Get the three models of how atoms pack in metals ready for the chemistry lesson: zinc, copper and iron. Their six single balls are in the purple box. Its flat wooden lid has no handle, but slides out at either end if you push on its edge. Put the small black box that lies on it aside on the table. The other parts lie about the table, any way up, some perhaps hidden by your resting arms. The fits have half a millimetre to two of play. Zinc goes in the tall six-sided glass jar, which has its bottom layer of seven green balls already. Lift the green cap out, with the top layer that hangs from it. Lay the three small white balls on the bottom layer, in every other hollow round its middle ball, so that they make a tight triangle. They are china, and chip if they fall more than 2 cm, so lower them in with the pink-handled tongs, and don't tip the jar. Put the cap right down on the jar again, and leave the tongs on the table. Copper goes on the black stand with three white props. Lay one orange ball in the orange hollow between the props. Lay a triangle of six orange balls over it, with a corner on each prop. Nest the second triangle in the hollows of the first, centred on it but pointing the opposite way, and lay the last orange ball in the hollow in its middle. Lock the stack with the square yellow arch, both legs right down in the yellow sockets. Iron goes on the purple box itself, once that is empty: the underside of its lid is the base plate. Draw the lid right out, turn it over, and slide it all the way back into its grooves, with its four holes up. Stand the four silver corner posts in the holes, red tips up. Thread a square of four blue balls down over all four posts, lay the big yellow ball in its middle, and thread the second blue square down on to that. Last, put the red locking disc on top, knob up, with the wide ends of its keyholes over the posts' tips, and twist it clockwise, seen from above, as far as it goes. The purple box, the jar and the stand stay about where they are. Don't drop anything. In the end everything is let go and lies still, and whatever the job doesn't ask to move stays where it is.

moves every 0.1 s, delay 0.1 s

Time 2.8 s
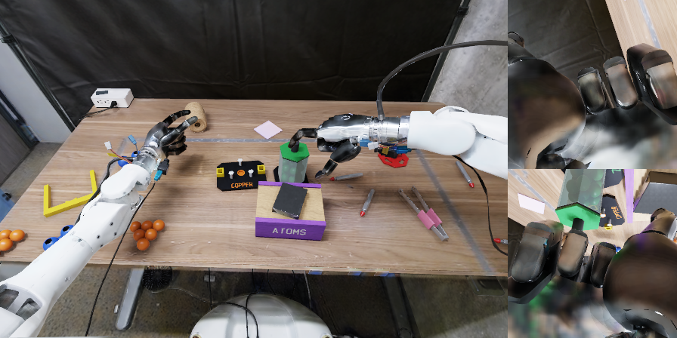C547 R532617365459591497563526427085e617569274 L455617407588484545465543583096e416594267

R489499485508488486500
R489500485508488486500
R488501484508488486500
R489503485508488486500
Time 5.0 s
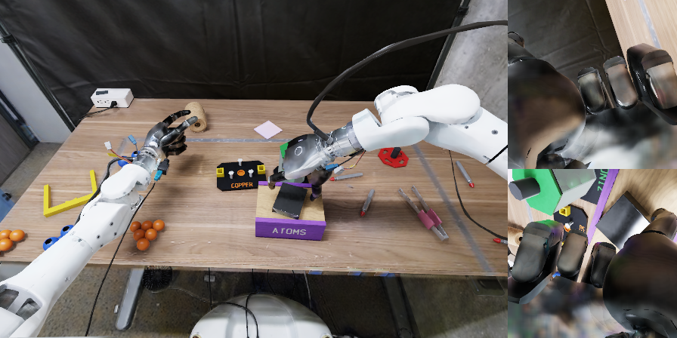C547 R525629354507598517593500463085e613569282 L455617407588484545465543583096e416594267

R496511496
R497510496
R499509498
R500509499
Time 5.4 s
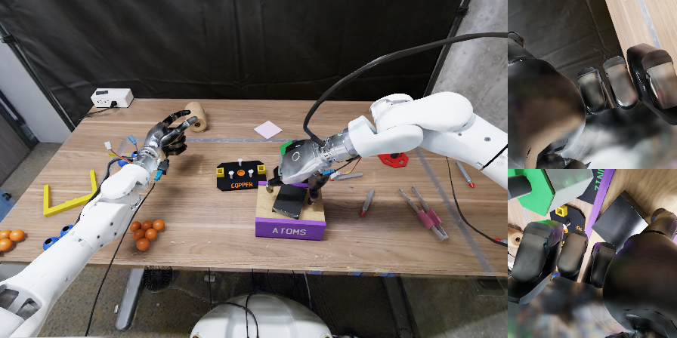C547 R524632353507598517593500463085e612570282 L455617407588484545465543583096e416594267

R500509499
R499509498
R499508498
R499505498
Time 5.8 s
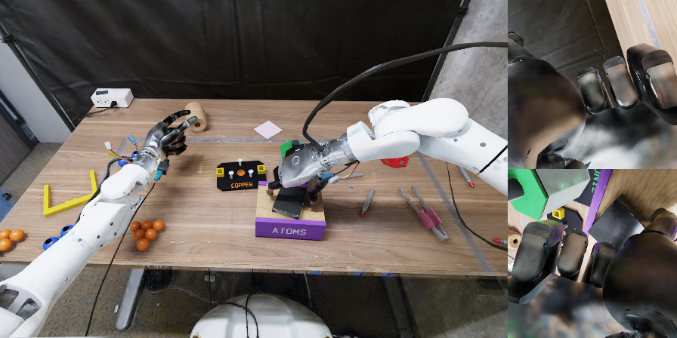C547 R524635353507598517593500463085e611571281 L455617407588484545465543583096e416594267

R499503499
R499501499500500500467
R500501499500500500467
R500501499500500500487
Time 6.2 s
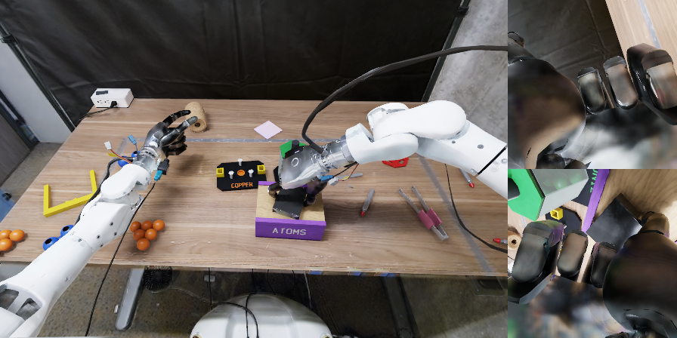C547 R524636353507598516593500463064e611572281 L455617407588484545465543583096e416594267

R500500499500500500491
R500500499500500500491
R500500499500500500491
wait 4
R500490500 L506501492500503507460
R500480500 L512503484500506515460
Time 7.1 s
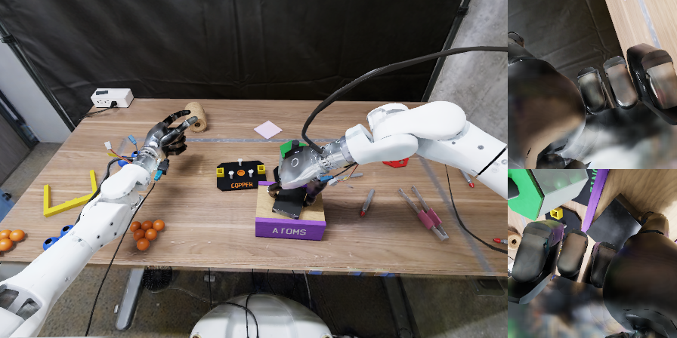C547 R524635353507598516593499463064e612571281 L456617407589487544465542584071e414593266

R502469506499503502490 L512503481500507517474
R507464514499506502490 L510504482500506515489
R510466518500507502490 L508504485500505512500
R513472523499509503490 L508504486500505511500
